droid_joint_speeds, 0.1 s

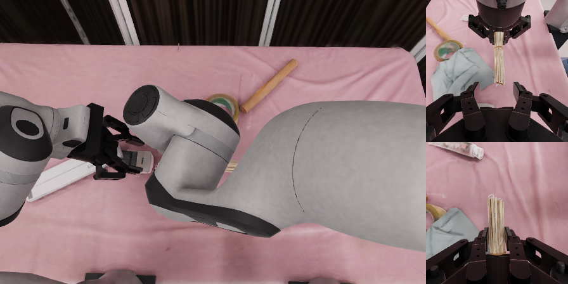R joints 6 5 42 -139 -21 127 106, 312 36 133, 1 -33 -94, -100 -4 0, 25. L joints -13 -28 31 -166 -35 127 81, 310 205 189, 4 -67 -74, -100 -5 0, 54. Camera 88 31 871, 36 0 -93, 4 -100 1

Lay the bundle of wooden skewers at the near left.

[0.01, 0.06, 0.01, 0.09, -0.02, -0.05, 0.02, 1.00, 0.00, 0.00, 0.00, 0.00, 0.00, 0.00, 0.00, 0.36]
